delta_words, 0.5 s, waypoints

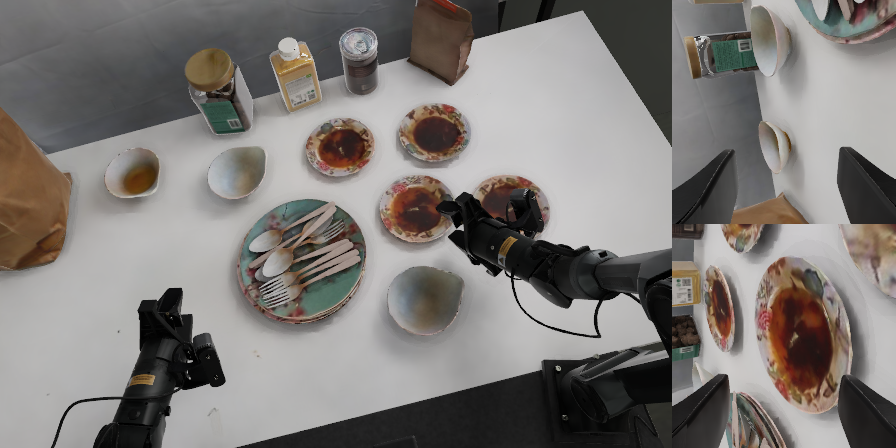R 98 763 357, -54 55 64, 35 83 -43, 60. L -321 686 203, -4 45 89, -3 89 -45, 50. Camera 838, -11 90 43, 99 12 0

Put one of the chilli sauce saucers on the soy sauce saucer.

R left 2 down 8 away 2 tipaway 0 open 14 L right 1 down 1 tipaway 0 open 1
